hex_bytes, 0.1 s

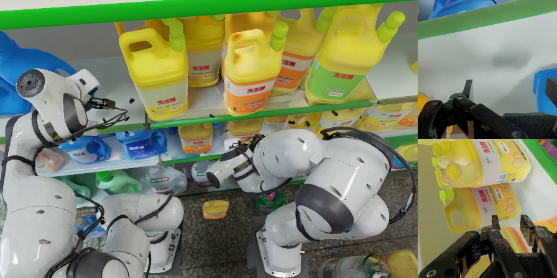R 234 958 539, 62 39 68, -28 92 -28, 32. L -381 740 550, 3 88 47, -100 0 7, 87. Camera 1138, 1 87 49, 100 -1 0

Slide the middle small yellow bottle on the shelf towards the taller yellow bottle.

7767AB7C188E7457CEA3580080080080080080000F
